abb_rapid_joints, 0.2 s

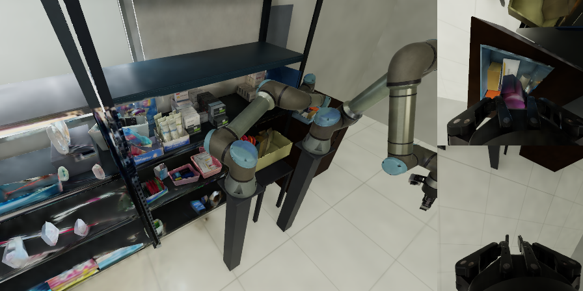R joints -97 -63 126 -161 -75 -17, -523 -416 -46, -15 -26 -95, 21 -95 22, 24. L joints 13 -18 37 -141 -86 -7, 378 -663 -5, 20 -49 -85, 92 38 0, 46. Camera -482 711 785, 65 -42 -64, -54 -84 1
T_ROB_R: MoveAbsJ [-97.4,-62.5,125.8,-161.1,-74.7,-16.7], vmax, fine, tool0;
T_ROB_R: g_MoveTo 24.5;
T_ROB_L: MoveAbsJ [13.2,-18.0,37.1,-141.4,-85.6,-7.1], vmax, fine, tool0;
T_ROB_L: g_MoveTo 46.4;

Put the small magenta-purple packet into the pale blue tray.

T_ROB_R: g_MoveTo 23.9;
T_ROB_L: MoveAbsJ [13.3,-16.9,37.3,-142.7,-85.7,-7.1], vmax, fine, tool0;
T_ROB_L: g_MoveTo 5.9;
